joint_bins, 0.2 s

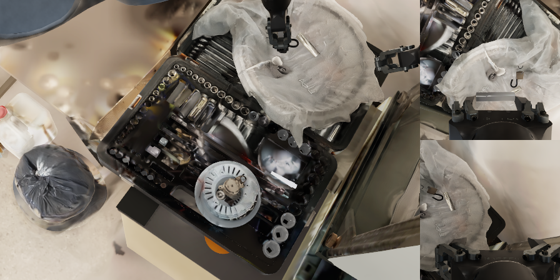R joints -102 -71 45 86 128 -28 3, 674 -265 231, 54 -8 -84, 43 -83 36, 103. L joints 125 83 -77 -58 93 -34 -41, 658 -46 187, 20 -34 -92, 95 28 11, 66. Camera 143 51 870, 36 -4 -93, 29 -95 15

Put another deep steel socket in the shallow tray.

128 128 128 128 128 128 128 255 121 125 134 119 139 137 115 114
